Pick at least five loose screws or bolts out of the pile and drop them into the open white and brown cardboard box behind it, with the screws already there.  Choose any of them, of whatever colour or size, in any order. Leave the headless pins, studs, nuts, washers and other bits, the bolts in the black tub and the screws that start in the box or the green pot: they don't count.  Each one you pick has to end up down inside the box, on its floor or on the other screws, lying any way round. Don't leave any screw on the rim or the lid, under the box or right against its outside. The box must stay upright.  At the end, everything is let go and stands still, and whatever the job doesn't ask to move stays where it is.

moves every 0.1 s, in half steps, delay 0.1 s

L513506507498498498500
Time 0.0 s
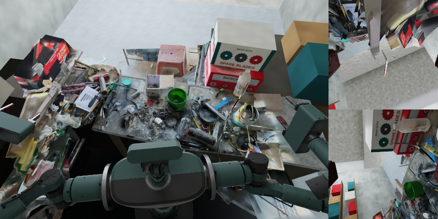C559 R610650341493535593504594465087e658676245 L367648340495559581410462523086e355641220

L529510515496496498500
L557522533492488495500
L584534548489482493500
L596542555483476490500
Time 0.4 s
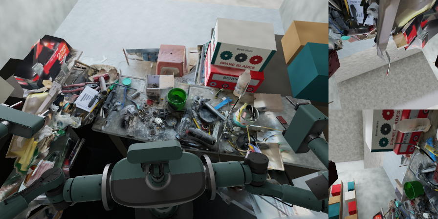C559 R610650341493535593504594465087e658676245 L378651346492562578407468516086e366631225

L603548557479472486500
L603554559477470484500
L603554559475466484500
L605556558473464484460
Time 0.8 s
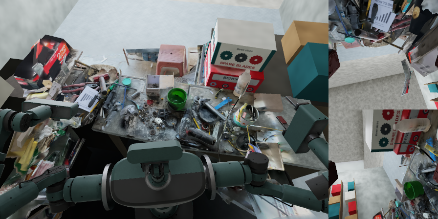C559 R610650341493535593504594465087e658676245 L400661359484575564402482497086e392615242

L603556557474464482460
L601562557472462479460
L600564553472462479460
L602564555472464481472
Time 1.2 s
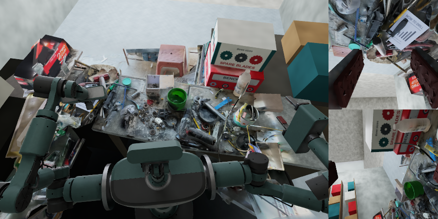C559 R610650341493535593504594465087e658676245 L422672371482588543405496470024e416611269

L602572553472462481489
L598576549474464480500
L598576549474466480500
L596582547474468482500
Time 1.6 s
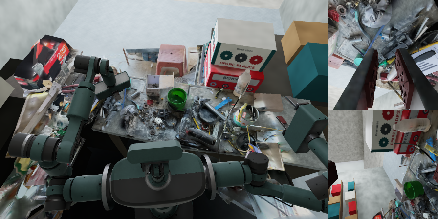C559 R610650341493535593504594465087e658676245 L444686383489597521417502444014e431619297

L592588546475470484500
L587596542477474486500
L583600541481478486500
L575610535487484491500
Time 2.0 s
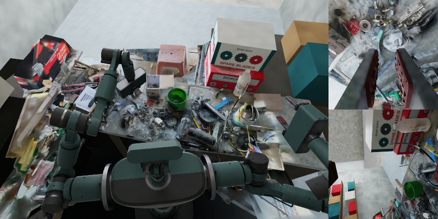C559 R610650341493535593504594465087e658676245 L462704394498600505432502427014e438635320

L568618530490492495500
L550616521494498497500
L535616511
L518582502
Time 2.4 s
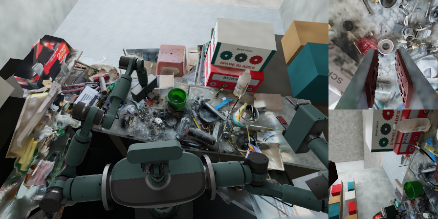C559 R610650341493535593504594465087e658676245 L473727400500600502434502425014e442649331

L508554497
L504526496
L503508494
L505502494
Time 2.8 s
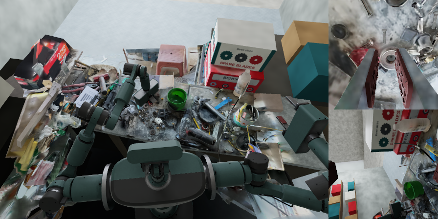C559 R610650341493535593504594465087e658676245 L474733400500600502435501424014e443653332

L504502496
L502504496
L503504494
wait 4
L506508497
L515516493
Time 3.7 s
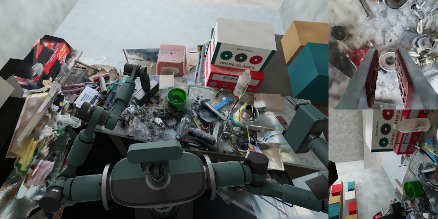C559 R610650341493535593504594465087e658676245 L474734400500600502434501425014e444654332

L515534491498498500500
L511550493
L505542494
L500532498
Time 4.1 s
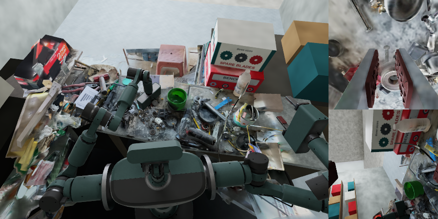C559 R610650341493535593504594465087e658676245 L477742398500600501435500424014e446656332

L500520500
L500512500
L500506500500500500486
L500502500500500500486
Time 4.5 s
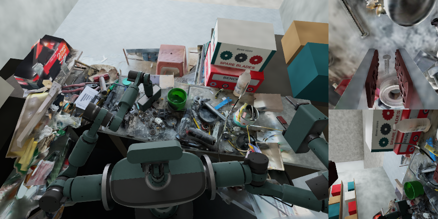C559 R610650341493535593504594465087e658676245 L477745398500600501435501424005e446657333

hold
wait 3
L500482500
L500464500
L501428506506506499496
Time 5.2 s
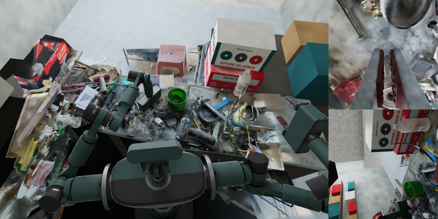C559 R610650341493535593504594465087e658676245 L477743397500600500435500424005e445655331

L501394514512514497496
L503382534525528494496
L503378554535538491496
L508408587541542490496
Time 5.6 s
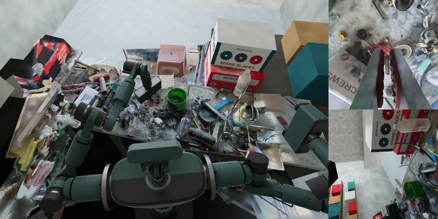C559 R610650341493535593504594465087e658676245 L478719405506598516421514441005e441647329

L510446613541544490496
L510506615533538491496
L510554609527530492496
L508582573512514495496
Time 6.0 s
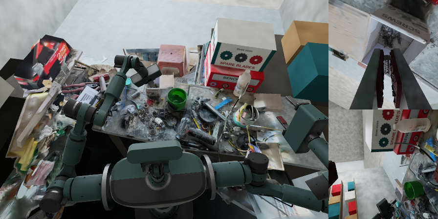C559 R610650341493535593504594465087e658676245 L480716429520590539409532473005e435647333

L507588539
L504566518
L503540506
L502520502
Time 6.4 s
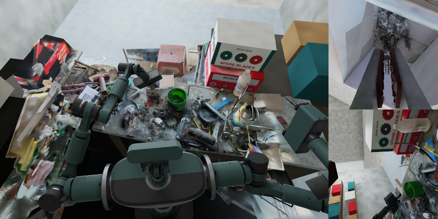C559 R610650341493535593504594465087e658676245 L481731434521590539409533473005e435656340

L500506500
hold
hold
hold
L500500500500500500517
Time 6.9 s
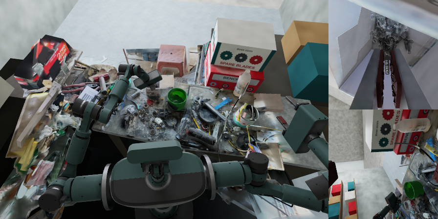C559 R610650341493535593504594465087e658676245 L481732434521590539409533473005e435656340

L500500500500500500517
L500482498500500500508
L498466496
L496432482495510506500
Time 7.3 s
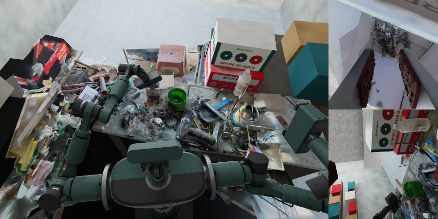C559 R610650341493535593504594465087e658676245 L481729434521590539409532474021e434656340

L493406465489516509500
L490420431480530518492
L487446398473544528492
L488502390469548529500
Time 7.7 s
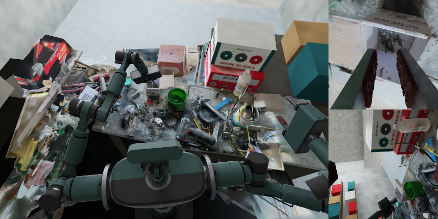C559 R610650341493535593504594465087e658676245 L479712419515597521402517492014e434655339

L491554395469548529500
L494588427476536522500
L497602462485522515500
L497578484493510507500
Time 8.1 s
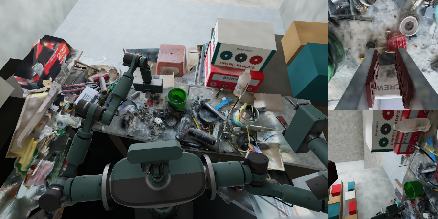C559 R610650341493535593504594465087e658676245 L478728404502600502402501518014e438658339

L501548494
L500520500
hold
hold
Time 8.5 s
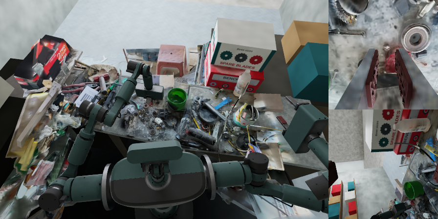C559 R610650341493535593504594465087e658676245 L477735403501600501402500519014e439660339

hold
L500508498
L498518498
L498532500500498500500
L500544500
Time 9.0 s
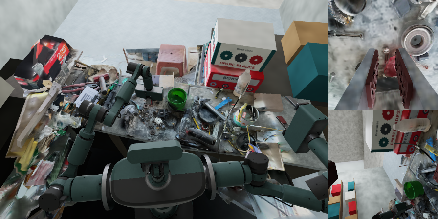C559 R610650341493535593504594465087e658676245 L477738403501600501402500519014e439660339

L500536500
L500522498
L500514498
L500510500
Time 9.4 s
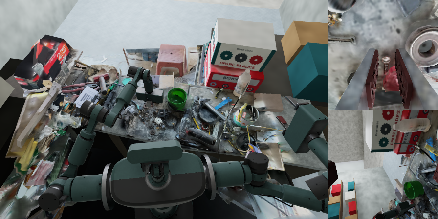C559 R610650341493535593504594465087e658676245 L477744403501600502402500518014e440661339

L500506500500498500486
L500502500500498500486
L500500500500500500494
L500500500500500500494
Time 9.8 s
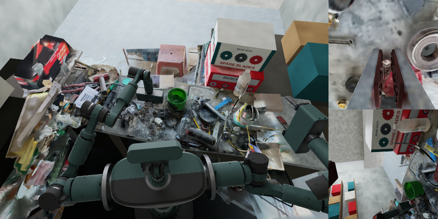C559 R610650341493535593504594465087e658676245 L477744403501600501402500518007e440661339

L500500500500500500494
hold
L500484502
L500468502
L501430506504498498494
L501400510508494495494
L501386530521490486494
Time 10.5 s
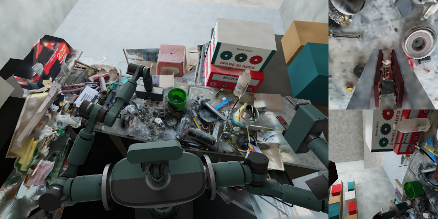C559 R610650341493535593504594465087e658676245 L477732403502600504401501516007e438656337

L504382545530486479494
L507408579534482477494
L510438609536482477494
L511506607528486480494
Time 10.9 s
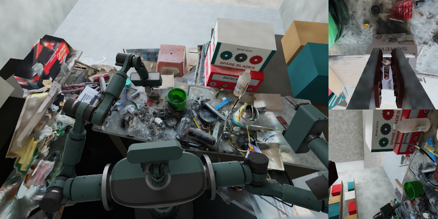C559 R610650341493535593504594465087e658676245 L479711420516594530401515506007e434646334

L511558599522488484494
L508580563511492493494
L504586528
L503564512
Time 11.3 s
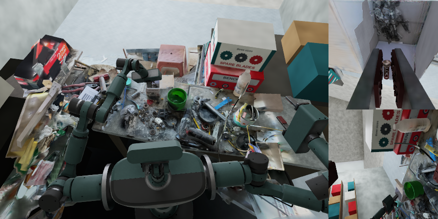C559 R610650341493535593504594465087e658676245 L481726435520590539402521502007e433654340

L504540504
L502520502
L500506500
hold
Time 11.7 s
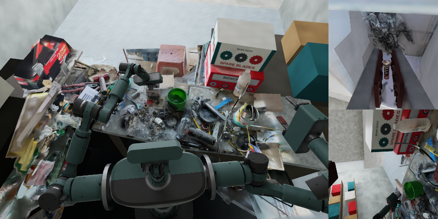C559 R610650341493535593504594465087e658676245 L481731435520590539402521502007e434658341

hold
hold
L500500500500502500514
L500500500500500500513
L498484498500500498506
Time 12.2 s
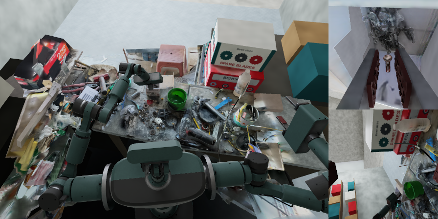C559 R610650341493535593504594465087e658676245 L481731435520590539402521502019e434657341

L498470496
L494440477500498502500
L492416457
L488418429501494506500
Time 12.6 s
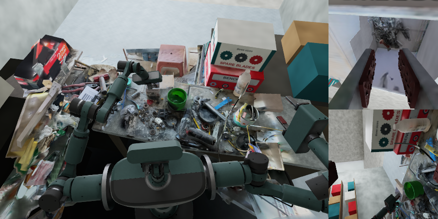C559 R610650341493535593504594465087e658676245 L480720430520590539402521502019e434649334

L485434402499488510500
L488456390501488512491
L484476384501486514491
L484492384501484516500
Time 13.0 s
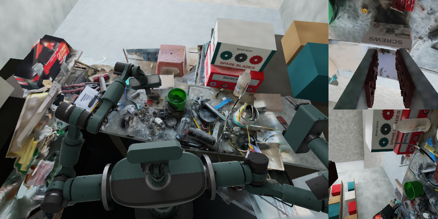C559 R610650341493535593504594465087e658676245 L477712407509592539401513491012e438632315

L484502384501484516500
L486532386499486514500
L487550394499488512500
L493568425499494508500
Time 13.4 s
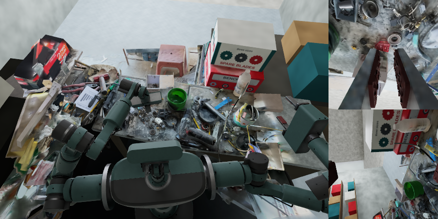C559 R610650341493535593504594465087e658676245 L474719382495593537402503480011e445628296

L494586451499498506500
L500564478
L499544490
L500520498
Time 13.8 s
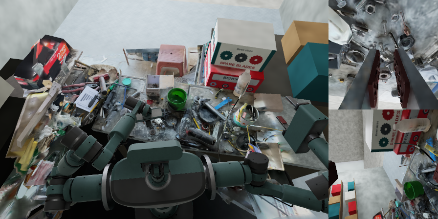C559 R610650341493535593504594465087e658676245 L473732376492592538402500479011e449630291

L500504500
hold
hold
L498510498
L496520498
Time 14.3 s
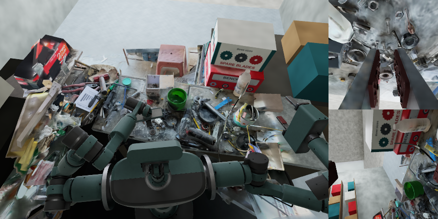C559 R610650341493535593504594465087e658676245 L473733376492592538402501479011e450631292

L496536498
L498548498
L500540498
L500528498
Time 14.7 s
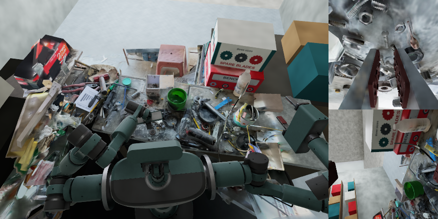C559 R610650341493535593504594465087e658676245 L473742376492592538402500479011e451633294

L500516500
L500512500
L500506500500498498489
L500500500500498498489
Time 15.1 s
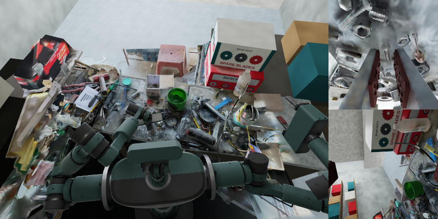C559 R610650341493535593504594465087e658676245 L473744376493592538402501479004e452634295

hold
hold
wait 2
L500486500
L500470500
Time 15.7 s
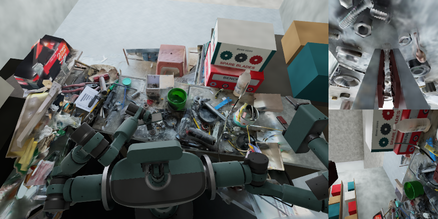C559 R610650341493535593504594465087e658676245 L473744375493593537402501478004e451633295

L501436508
L503406516500500498497
L506394541503496488497
L507394559502494482497
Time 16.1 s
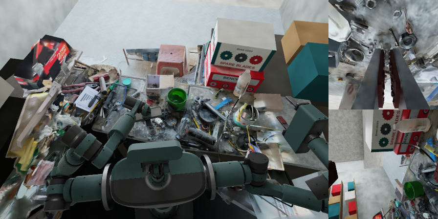C559 R610650341493535593504594465087e658676245 L473727379495593537403504476004e447629295

L509414581502494478497
L513436602502492476497
L514466610500490476497
L516484618500492474497
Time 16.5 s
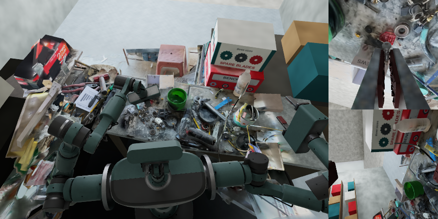C559 R610650341493535593504594465087e658676245 L476711400509591539407521471004e439629307

L515504620502494476497
L513520620500492478497
L514542610499494486497
L517570598499498492497
